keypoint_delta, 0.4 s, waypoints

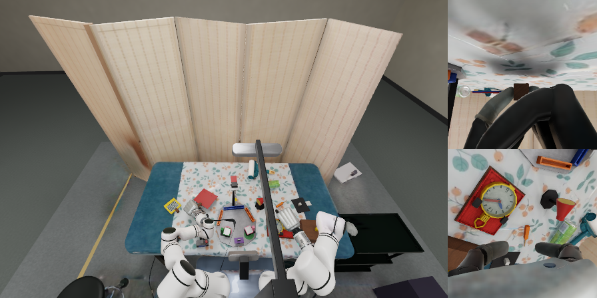R 319 1009 439, 1 88 48, -56 -39 73, 34, tips 1 93 119, -11 125 144, -15 84 77, -31 79 71, -50 84 67. L -187 1168 589, 50 56 66, -81 5 58, 16, tips 24 97 118, 49 112 137, 39 79 81, 55 75 68, 71 79 61. Camera 1216, -1 72 70, 100 1 0

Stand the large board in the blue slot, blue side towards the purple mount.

R374519438467454586459436546t500500500i500500500 L576458426569483456539468475i500500500
